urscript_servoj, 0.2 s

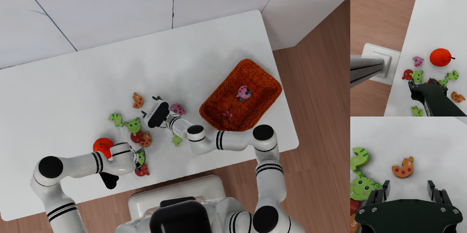R joints 53 105 26 74 18 -36 54, 435 17 67, 53 39 -75, 65 -75 7, 62. L joints -72 -87 -13 -94 -76 57 -14, 254 116 73, 0 0 -100, 97 26 0, 63. Camera 198 -24 1417, 13 -3 -99, -22 -97 0
servoj([0.9237, 1.8321, 0.4498, 1.2902, 0.3069, -0.6207, 0.9393]) # right
rq_move(6) # right
servoj([-1.2645, -1.5216, -0.2208, -1.6475, -1.3269, 0.9990, -0.2479]) # left
rq_move(2) # left

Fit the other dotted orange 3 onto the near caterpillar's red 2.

servoj([0.8901, 1.9830, 0.5373, 1.0916, 0.1661, -0.5274, 1.0078]) # right
rq_move(0) # right
rq_move(1) # left
